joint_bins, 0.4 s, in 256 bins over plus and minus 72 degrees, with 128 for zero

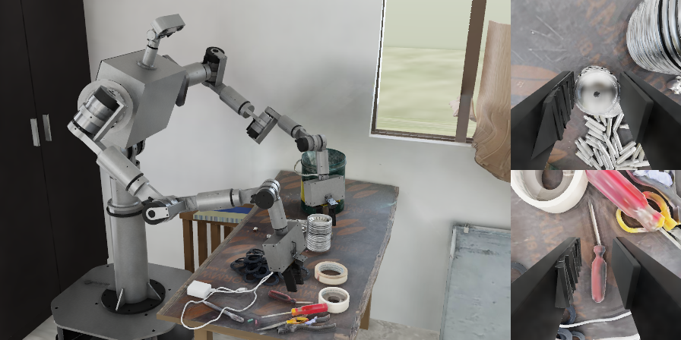R joints 166 -70 -82 -50 14 88 19, 587 -316 69, 25 4 -97, -20 -98 -9, 29. L joints -4 91 -42 -23 -49 71 -3, 577 129 57, 14 -12 -98, -64 -77 0, 40. Camera 959 -1682 928, -32 88 -34, 94 34 0

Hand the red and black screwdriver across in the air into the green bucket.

128 119 151 142 105 115 116 103 128 129 128 131 128 127 129 105
